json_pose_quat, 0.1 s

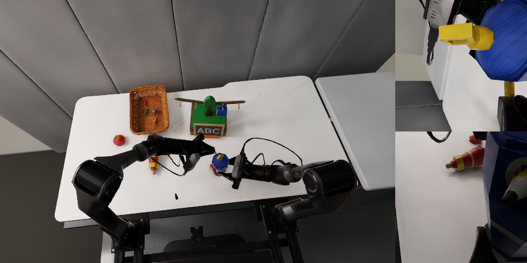R 191 -91 136, 35 83 -44, 92 -38 1, 43. L 241 -50 205, -2 -92 -40, -24 39 -89, 6. Camera -80 21 982, 47 -3 -88, -9 -100 -1
{"right": {"position": [0.191, -0.091, 0.136], "rotation": [0.290, -0.704, -0.474, -0.442], "gripper": 0.043}, "left": {"position": [0.241, -0.050, 0.205], "rotation": [0.072, 0.095, -0.831, 0.544], "gripper": 0.006}}

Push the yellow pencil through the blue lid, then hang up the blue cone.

{"right": {"position": [0.190, -0.091, 0.136], "rotation": [0.290, -0.704, -0.475, -0.441], "gripper": 0.030}, "left": {"position": [0.236, -0.053, 0.206], "rotation": [0.072, 0.092, -0.829, 0.547], "gripper": 0.000}}
